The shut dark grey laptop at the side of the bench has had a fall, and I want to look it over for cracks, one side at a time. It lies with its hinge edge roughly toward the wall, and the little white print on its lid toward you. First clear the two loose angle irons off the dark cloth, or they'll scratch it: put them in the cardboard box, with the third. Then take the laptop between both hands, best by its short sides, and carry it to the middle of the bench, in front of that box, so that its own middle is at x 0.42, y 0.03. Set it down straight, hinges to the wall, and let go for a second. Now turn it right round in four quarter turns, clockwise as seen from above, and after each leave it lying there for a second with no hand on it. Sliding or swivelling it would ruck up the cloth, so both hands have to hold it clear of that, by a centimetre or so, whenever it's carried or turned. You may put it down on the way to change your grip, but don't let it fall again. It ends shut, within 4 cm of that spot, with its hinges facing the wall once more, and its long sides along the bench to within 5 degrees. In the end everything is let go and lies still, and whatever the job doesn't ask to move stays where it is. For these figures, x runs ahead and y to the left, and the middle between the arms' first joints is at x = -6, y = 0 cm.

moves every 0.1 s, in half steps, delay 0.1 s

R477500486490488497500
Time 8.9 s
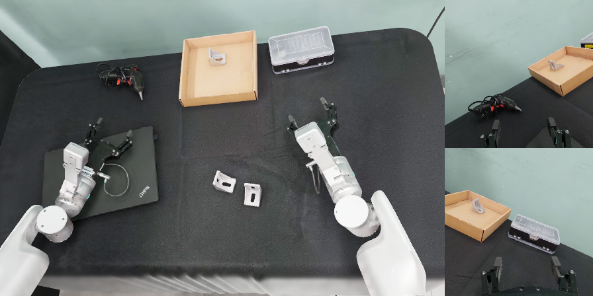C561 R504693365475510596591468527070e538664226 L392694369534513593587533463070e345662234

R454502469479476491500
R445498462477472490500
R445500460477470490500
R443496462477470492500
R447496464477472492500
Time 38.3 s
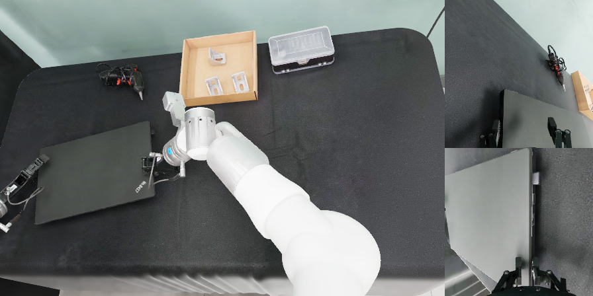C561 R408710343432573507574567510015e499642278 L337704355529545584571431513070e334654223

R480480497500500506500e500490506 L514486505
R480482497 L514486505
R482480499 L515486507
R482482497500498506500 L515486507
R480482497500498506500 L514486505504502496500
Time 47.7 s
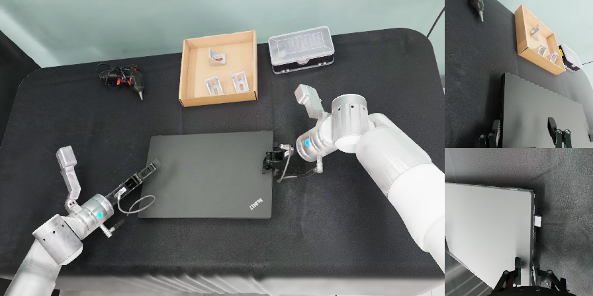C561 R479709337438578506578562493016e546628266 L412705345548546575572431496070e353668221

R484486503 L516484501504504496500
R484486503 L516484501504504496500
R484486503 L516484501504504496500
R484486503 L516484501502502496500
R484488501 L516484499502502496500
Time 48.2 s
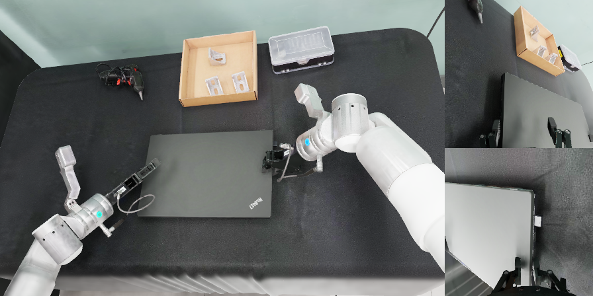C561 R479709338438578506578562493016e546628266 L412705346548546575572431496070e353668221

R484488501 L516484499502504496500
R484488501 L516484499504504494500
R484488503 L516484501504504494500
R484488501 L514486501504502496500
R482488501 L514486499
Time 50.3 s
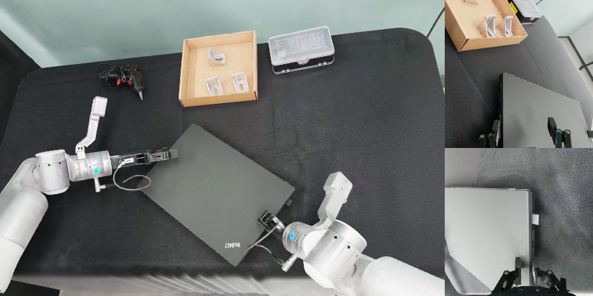C561 R475709307455578543556562446016e565627234 L425704353584546529555431453070e350654259

R486514499 L528512494500508494500
R490518507 L519520491
R493514509 L517516491
R492508507 L516510493
R494502506e493520488 L514506495
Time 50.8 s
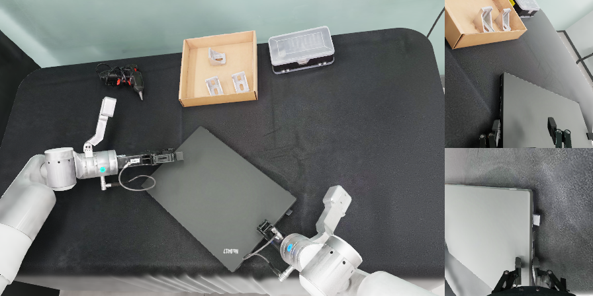C561 R474714304455578544554563444015e564632232 L427709354585545526552431450070e354653263

R498498502504498502514e497518482 L510500499
R502498498502500502512 L504500502
R506498494502500500508 L498498506
R511496489 L489496513
R517476481510486499500 L482478523492486503500
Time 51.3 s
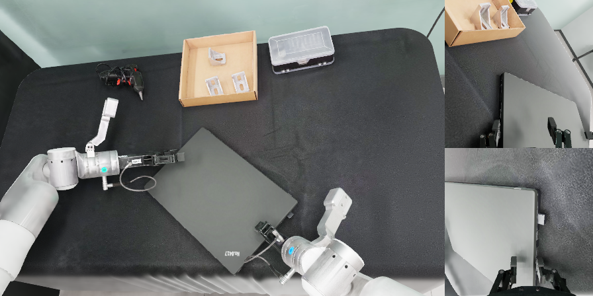C561 R474714304454576545554564446028e564633229 L428709354587543524549429450070e355653264

R520460474520474501500e525452460 L476462530480472503500
R516462505522472498509e514470475 L480464497478468504490
R504468534518472499509 L489474465478470506490
R505480536512484499506 L493494462484482503493
R501494546514486497508 L497506458488482501491
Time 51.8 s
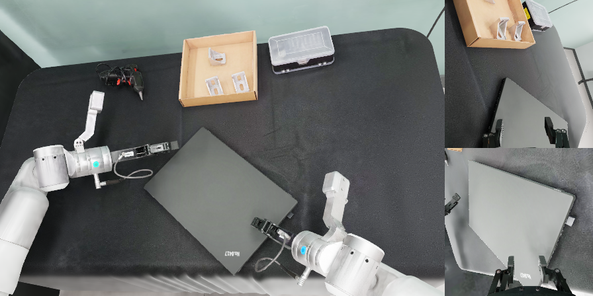C561 R474703305442567546561573469035e566628226 L426700354580550535559424473061e353658255

R492504557516478499507 L498518444482476503492e497532428
R494502559514482499505 L502520440482482503495e489522435
R496502560514484499509 L495522438484482505492
R491502565518478499508 L495518436482476505492
R494504557514482499505 L502520440482480503495
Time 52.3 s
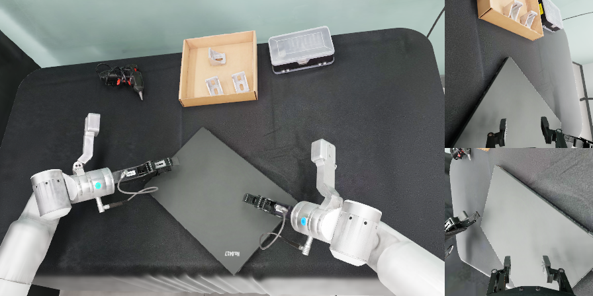C561 R471701319433560544563577491047e563633232 L427701341572555541563423494049e354665240

R494504557514482499508 L502516440482480503492e496508440
R493504563518478499507 L499516432480476503493e493506432
R494504555514484499505 L497520436484482505495
R494506553512484499508e467524539 L499518438484480503491
R492506557516478499508e459524549 L499518432480476505492
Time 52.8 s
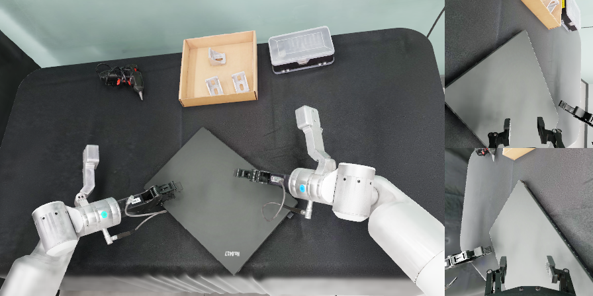C561 R468699333425553539562578514058e556639243 L429702327563562546563424516038e356669224

R492504555514484499505 L503518436482482503495
R495510546512484497507 L502520444484482503494
R495518538512482497506 L498524448482480503494
R497518538512486497500 L502524450484484503500
R500518528508490497500 L501520462488488503500
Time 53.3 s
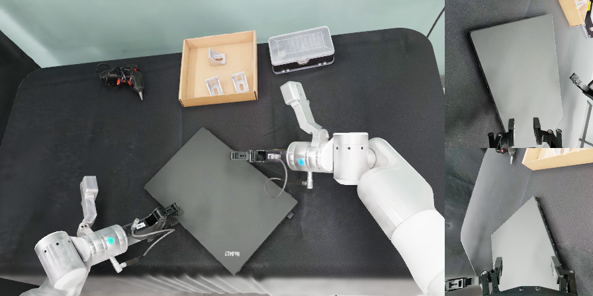C561 R465699345418547532556575534069e547642254 L430704313554569547559429537027e360670211

R505526512506490498500 L498526478488490503500
R506534500506490498500 L495532490488490503500
R508536495506492498500 L494532496490490505500
R508530495506494496500 L494528496492490505500
R508528495504494496500 L494526496492492503500
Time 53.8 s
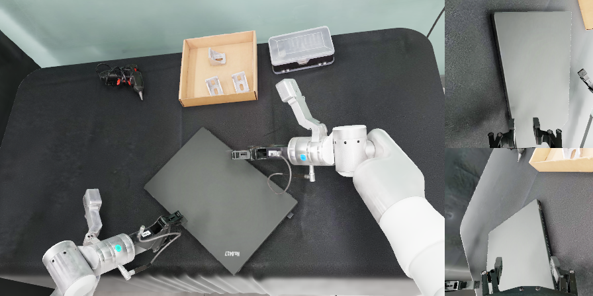C561 R464703347414543528552573545069e542643260 L431708310549573547556432547027e364670207

R508528495504492498500 L494528494490492503500
R508530497504494498500 L494528496490492505500
R508526497504496496500 L496524496492494505500
R508520495 L494518496
R508514497 L494514494
